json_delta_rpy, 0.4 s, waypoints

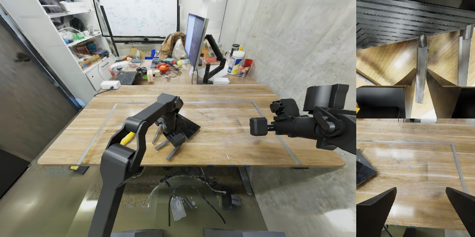R 379 -308 192, 71 3 -71, 5 -100 1, 86. L 423 81 26, -5 6 -100, -80 -60 0, 13. Camera 84 27 539, 69 1 -72, 0 -100 -1

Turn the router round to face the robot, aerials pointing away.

{"right": {"position": {"x": 0.1, "y": 0.0, "z": -0.1}}, "left": {"position": {"x": -39.4, "y": -10.5, "z": -2.0}, "rotation": {"roll": 1.8, "pitch": 1.0, "yaw": -11.5}, "grip": 0.08}}
